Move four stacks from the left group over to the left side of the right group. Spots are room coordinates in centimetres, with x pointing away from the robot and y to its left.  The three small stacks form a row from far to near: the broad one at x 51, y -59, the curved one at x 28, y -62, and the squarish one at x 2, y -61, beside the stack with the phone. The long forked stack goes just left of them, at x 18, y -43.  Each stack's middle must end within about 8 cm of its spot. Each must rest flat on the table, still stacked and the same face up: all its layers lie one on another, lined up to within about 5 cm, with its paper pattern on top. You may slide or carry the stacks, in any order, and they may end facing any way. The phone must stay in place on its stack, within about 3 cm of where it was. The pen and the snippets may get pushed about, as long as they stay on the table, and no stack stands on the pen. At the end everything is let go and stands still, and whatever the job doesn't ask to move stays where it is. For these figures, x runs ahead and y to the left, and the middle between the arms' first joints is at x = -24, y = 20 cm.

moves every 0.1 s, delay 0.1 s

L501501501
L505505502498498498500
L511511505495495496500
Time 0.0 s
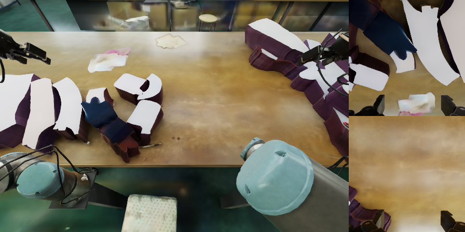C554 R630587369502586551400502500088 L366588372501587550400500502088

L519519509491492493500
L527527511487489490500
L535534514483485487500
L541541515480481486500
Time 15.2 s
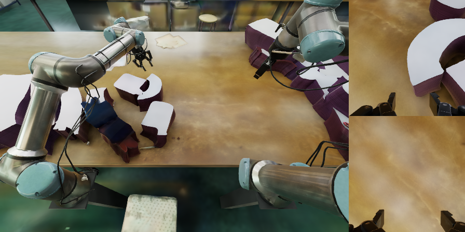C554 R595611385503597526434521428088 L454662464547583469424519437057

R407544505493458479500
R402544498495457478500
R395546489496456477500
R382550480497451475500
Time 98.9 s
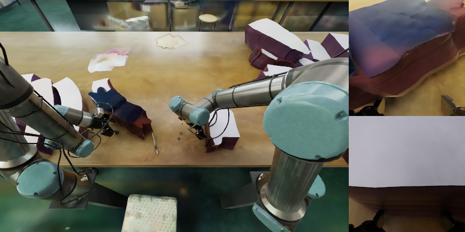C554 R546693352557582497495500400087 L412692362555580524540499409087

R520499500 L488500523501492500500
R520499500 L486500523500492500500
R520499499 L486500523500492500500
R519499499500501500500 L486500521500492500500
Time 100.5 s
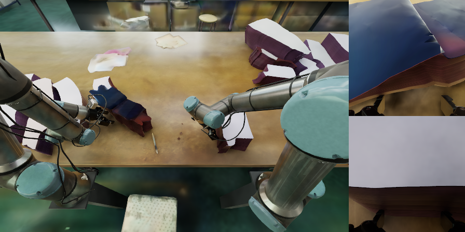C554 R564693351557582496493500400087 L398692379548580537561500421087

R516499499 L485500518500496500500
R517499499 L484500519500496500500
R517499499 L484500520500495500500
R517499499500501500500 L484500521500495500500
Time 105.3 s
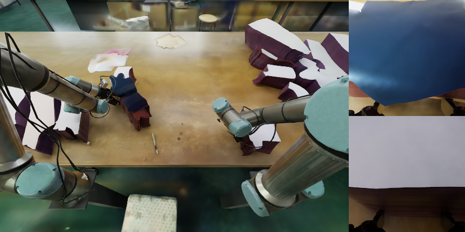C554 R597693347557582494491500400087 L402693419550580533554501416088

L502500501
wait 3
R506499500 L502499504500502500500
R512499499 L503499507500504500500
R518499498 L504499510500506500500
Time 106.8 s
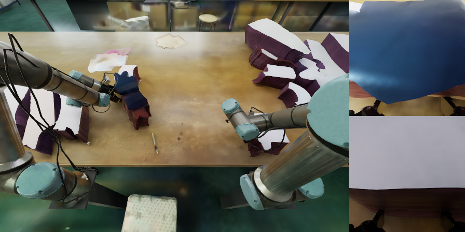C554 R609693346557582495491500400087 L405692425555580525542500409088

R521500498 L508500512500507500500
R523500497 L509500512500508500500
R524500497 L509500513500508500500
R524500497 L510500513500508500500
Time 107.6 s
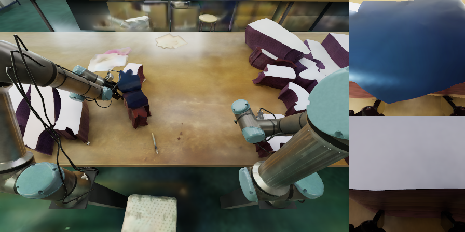C554 R619693345557582495491500400087 L408693430557580519532500405088

R520499498 L514500509500506500500
R522500498 L517499510500507500500
R523500497 L519500510500507500500
R524500497 L521500511500507500500
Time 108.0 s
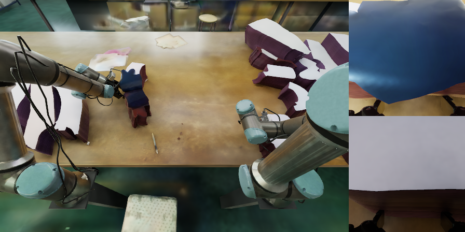C554 R624693344557582495491500400087 L411693433558580516527500404088

R524500497 L521500511500507499500
R524500497 L521500511500508499500
R525500497 L521500510500508499500
R519500498 L517500508500506500500
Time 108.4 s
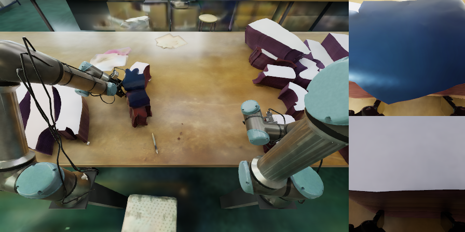C554 R629692343557582495491500400087 L416693435559580512521500402088

R519501498 L518500507500505500500
R519501498 L519500507500505500500
R521501497 L521500507500505500500
R523501497 L523500507500505500500
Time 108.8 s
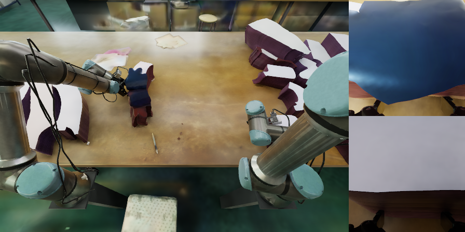C554 R634692343557582495491500400087 L420693437559580510517500401088

R524501497 L524500507500505500500
R524501497 L524500507500505500500
R524501497 L525500507500504500500
R524501497 L525500507500504500500
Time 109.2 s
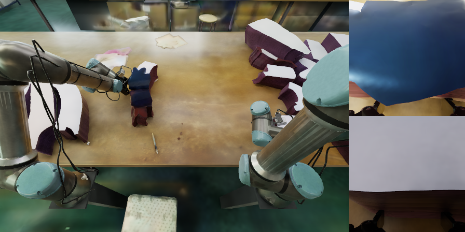C554 R640692342557582495491500400087 L425693439559580507513500401088

R519501498 L520500505500503500500
R519501498 L520500505500503500500
R519500499 L520500505500503500500
R521500499 L521500505500503499500
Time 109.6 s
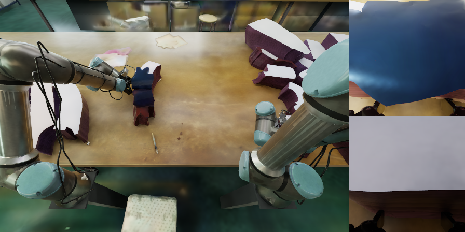C554 R645692341557582495491500400087 L430693440560580506510500400088

R522500499 L523500505500504499500
R524501499 L524500505500504499500
R524501499500501500500 L525500505500504500500
R524501499 L525500505500504500500
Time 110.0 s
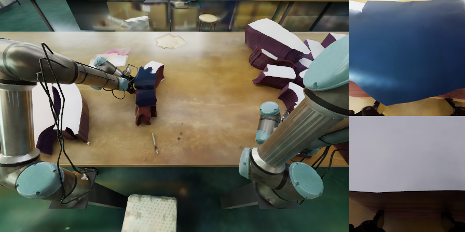C554 R651692341557582495491500400087 L435693441560580504507500400088

R524501499 L525500505500503500500
R519501499 L520500504
R519501499 L520500504500502500500
R520501499 L520500504500502500500
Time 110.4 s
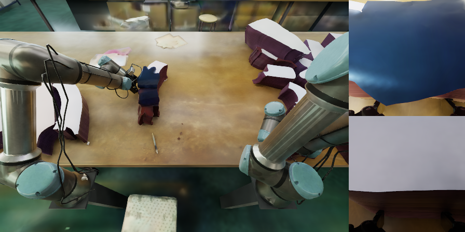C554 R657692341557582494490500401087 L441693443560580503504500400088

R521501499 L522500504500503500500
R523501499 L523500504500503500500
R524500499 L524500504500503500500
R524500500 L525500504500503500500
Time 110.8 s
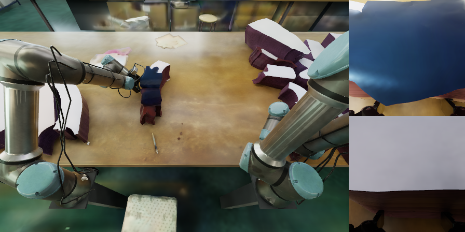C554 R662693340557582494490500401087 L446693444560580501502500400088

R525500500 L525500504500503500500
R525500500500499500500 L525500504500503500500
R520500500 L520500503
R520500500500498500500 L520500503500503500500
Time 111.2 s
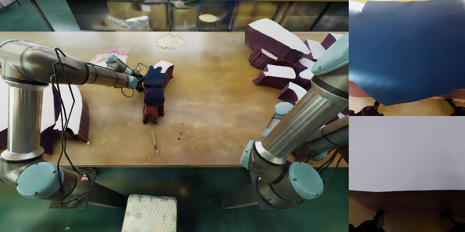C554 R667693340557582494490500401087 L450693444560580500500500400088

R520500499 L521500503500503500500
R522501499500497500500 L522500503500503500500
R523501499 L524500503500504500500
R524501498500497500500 L525500503500504500500
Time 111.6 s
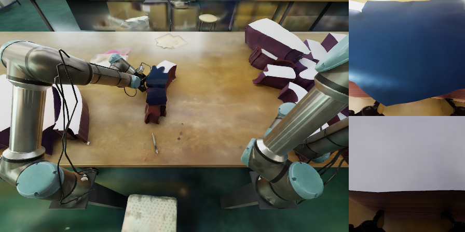C554 R672692339557582495491500400087 L455693445560580499498500400088

R525501498500497500500 L525500503500504499500
R525500498501497500500 L525500503500504499500
R525500498501497500500 L525500503500504499500
R519500499 L520500502
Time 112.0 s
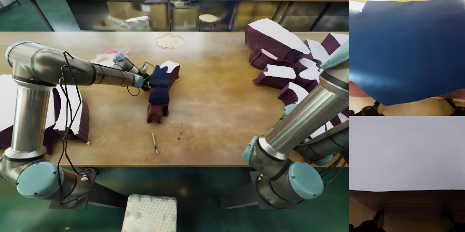C554 R678693339557582496494500400087 L461693446560580497495500400088

R510495500 L521500502500503500500
R502490500 L521500502500504500500
R495485501 L523499503500504500500
R491482501 L524500503500505500500
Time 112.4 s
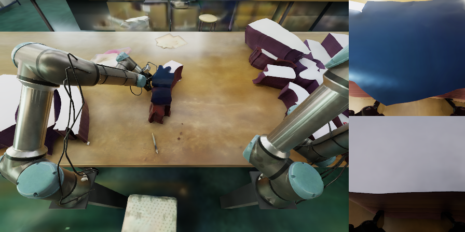C554 R681692338557582498495500400087 L465693447560580495492500400088

R488481501 L525500504500505500500
R487480501 L526500504500505500500
R486480501 L526500504500505500500
R487480501 L526500504500505500500
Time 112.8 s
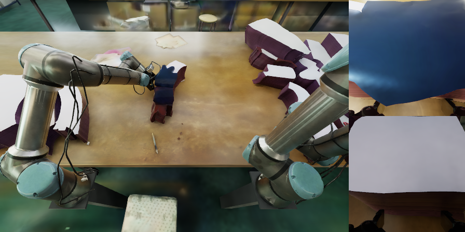C554 R678686339557582498495501400087 L471693448559580493488500401088

R489479501 L526500503500505500500
R492478501 L526500503500505500500
R494476501 L526500503500505499500
R496475501 L526499503500505499500
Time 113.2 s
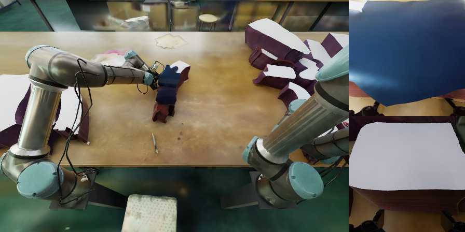C554 R676682338557582498495500400087 L476693449559580491485500401088

R497475501 L526499503500505499500
R497475501 L526499503500505500500
R498475501 L526500503500505500500
R498476501 L525500502500505500500
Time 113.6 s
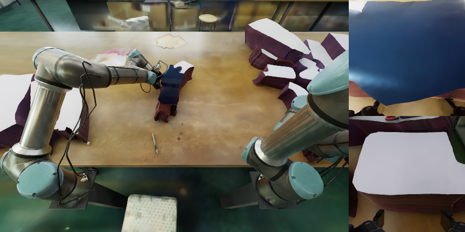C554 R675676338557582498495500400087 L483693449559580488480500402088

R498476501 L526500502500504500500
R498475501 L526500501500504500500
R498475501 L526500501500504500500
R498475501 L526500500500504500500
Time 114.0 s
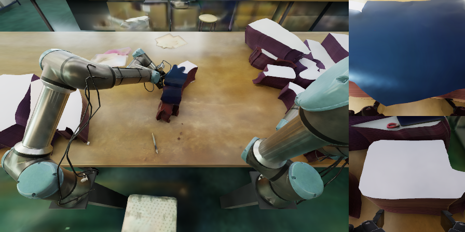C554 R675671338557582498495500400087 L488693450558580486477500403088

R497475501 L526500500500504500500
R497475501 L526500500500504499500
R497474501 L527500500500504499500
R498475501 L526499500500504499500
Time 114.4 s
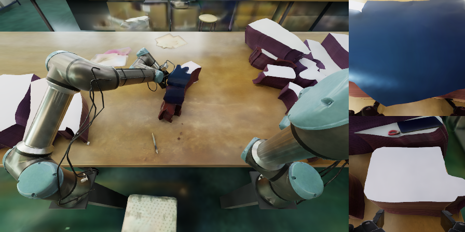C554 R674664338557582498495500400087 L494693450558580484474500403088

R498481501 L526499499500504500500
R499487501 L526500498500504500500
R499492501 L526500498500504500500
R499496501 L527500497500503500500
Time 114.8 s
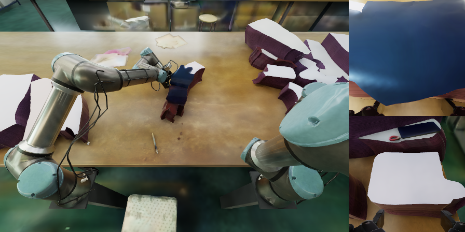C554 R674660338557582498495500400087 L500693450557580483471500404088

R500498501 L527500497500503500500
L527500497500503500500
L527500497499503500500
L525500497
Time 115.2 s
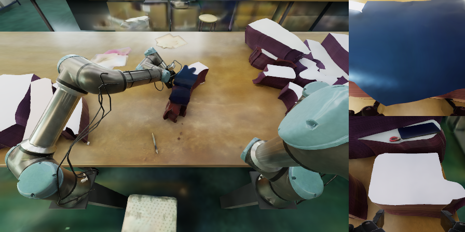C554 R674659339557582498495500400087 L506693450557580481469500405088

L525500496500503500500
L525500494
L525499493
L525500492
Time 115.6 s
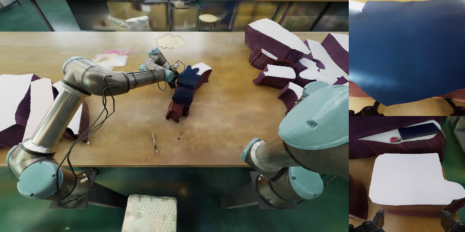C554 R674659339557582498496501400087 L511693449556580480467500406088

L525500491500502500500
L526500491
L526500491
L525500492499502500500
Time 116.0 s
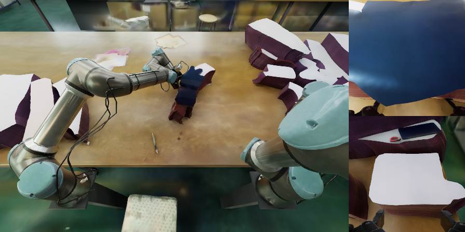C554 R674659339557582498496501400087 L517693447556580480466500406088

L523500490
L522500488500502499500
L522500486
L522499485500502499500
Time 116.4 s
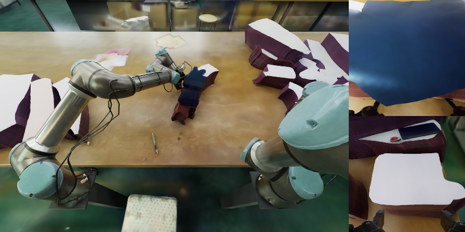C554 R674659339557582498496501400087 L522693445556580479465500406088

L522500484
L522500483500502500500
L522500483
L521500484500502500500
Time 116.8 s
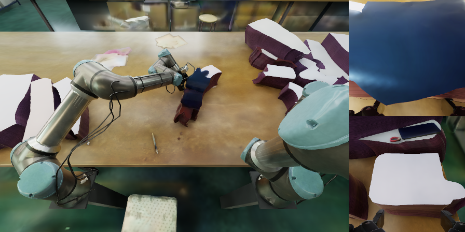C554 R674659339557582498496501400087 L527693442556580478463500407088

L519500483
L518500482500503500500
L517500480
L516499479
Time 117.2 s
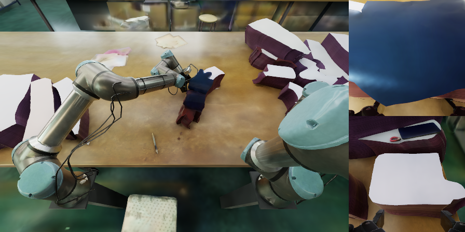C554 R674659339557582498496501400087 L531693438555580477462500408088

L516499478499503500500
L516499477
L516499477
L516498478500502500500
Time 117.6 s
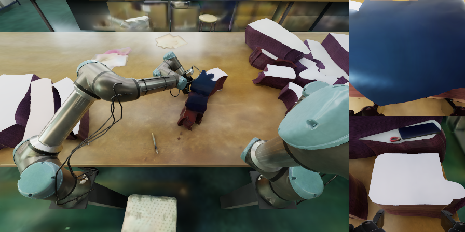C554 R674659339557582498496501400087 L534693433555580476460500408088

L515498477
L513498477500502500500
L512498476
L511498476500503500500
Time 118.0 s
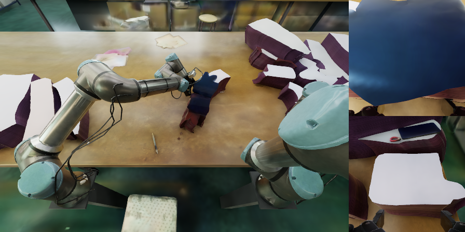C554 R674659339557582498496501400087 L538693428554580475459500409088

L511498475
L511498475
L511498475500503499500
L511499476
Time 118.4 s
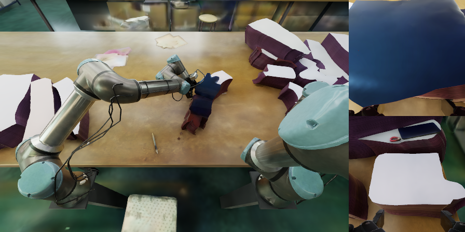C554 R674659339557582498496501400087 L540693423554580474457500410088

L506494483
L501488489
L496483495
L493479500
